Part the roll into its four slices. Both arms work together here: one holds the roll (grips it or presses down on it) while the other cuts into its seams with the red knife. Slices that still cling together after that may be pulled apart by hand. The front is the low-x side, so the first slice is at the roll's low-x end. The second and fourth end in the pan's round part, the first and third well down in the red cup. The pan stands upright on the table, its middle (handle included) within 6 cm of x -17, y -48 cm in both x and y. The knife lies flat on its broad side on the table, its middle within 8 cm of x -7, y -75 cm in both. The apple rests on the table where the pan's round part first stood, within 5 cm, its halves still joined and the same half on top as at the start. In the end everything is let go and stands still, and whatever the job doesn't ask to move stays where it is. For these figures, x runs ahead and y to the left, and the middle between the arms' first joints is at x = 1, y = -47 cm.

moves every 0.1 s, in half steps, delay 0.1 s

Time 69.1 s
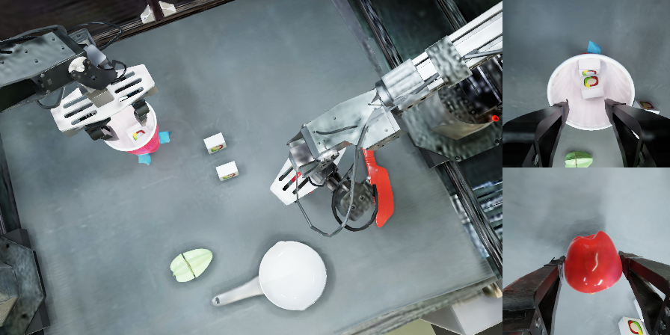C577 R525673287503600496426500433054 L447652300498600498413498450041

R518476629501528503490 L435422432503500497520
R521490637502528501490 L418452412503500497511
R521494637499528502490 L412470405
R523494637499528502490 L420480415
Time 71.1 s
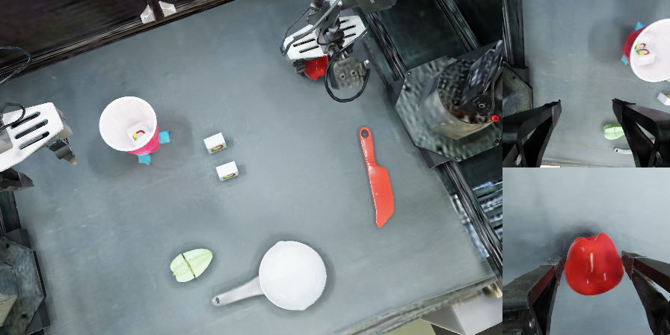C577 R534681343500600497406499467060 L426639278501600500413500450060

hold
hold
hold
hold
hold
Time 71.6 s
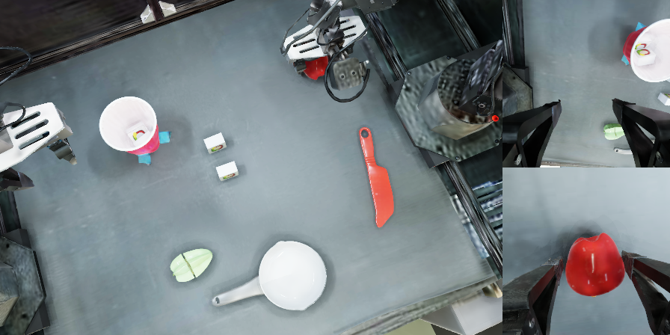C577 R535681343500600497405499468060 L426639278500600500413500450060

R493480501
R488460502
R485426505
R485400505
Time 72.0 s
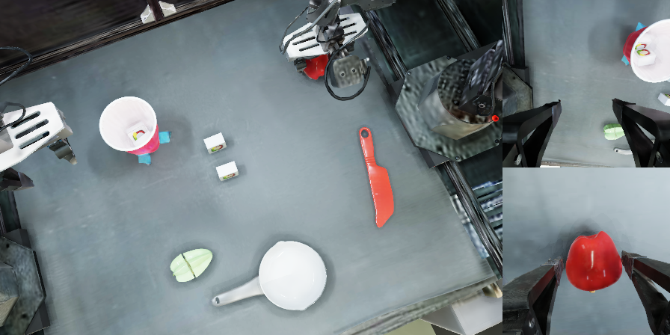C577 R535678343502600496405501468060 L426639278500600500413500450060

R469400476
R449410446502500505500
R425444410502496505500
R411470392502496505500
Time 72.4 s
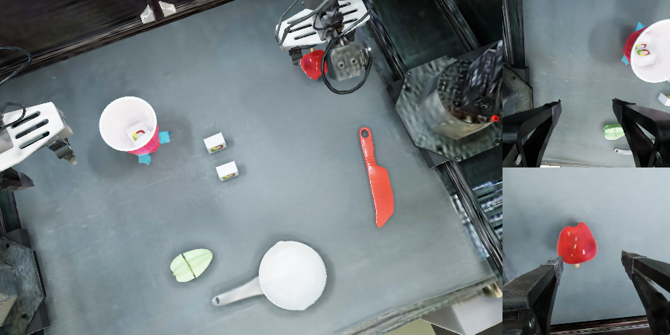C577 R529663337502600496405500469060 L426639278500600500413500450060

R404486382502496505500
R401492379
R400494381503498503500
R402494381
